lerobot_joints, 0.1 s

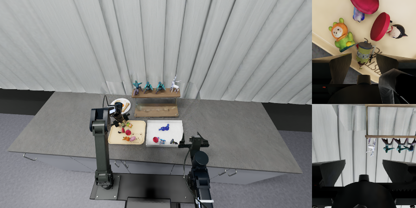R joints 1 4 3 -3 -1 0, 244 -236 276, 100 3 -6, -3 100 -1, 84. L joints 2 132 89 -38 1 -35, 441 266 44, 9 -1 -100, -62 78 -6, 44. Camera -107 -34 987, 63 2 -77, 2 -100 0
{"right_j1.pos": 1.4, "right_j2.pos": 4.3, "right_j3.pos": 2.9, "right_j4.pos": -2.8, "right_j5.pos": -1.3, "right_j6.pos": 0.0, "right_grip.pos": 100, "left_j1.pos": 1.8, "left_j2.pos": 132.3, "left_j3.pos": 88.8, "left_j4.pos": -38.2, "left_j5.pos": 0.7, "left_j6.pos": -35.3, "left_grip.pos": 53}

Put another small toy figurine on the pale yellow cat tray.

{"right_j1.pos": 1.4, "right_j2.pos": 4.3, "right_j3.pos": 2.9, "right_j4.pos": -2.8, "right_j5.pos": -1.3, "right_j6.pos": 0.0, "right_grip.pos": 100, "left_j1.pos": -2.1, "left_j2.pos": 127.6, "left_j3.pos": 86.4, "left_j4.pos": -40.8, "left_j5.pos": 0.3, "left_j6.pos": -44.1, "left_grip.pos": 54}
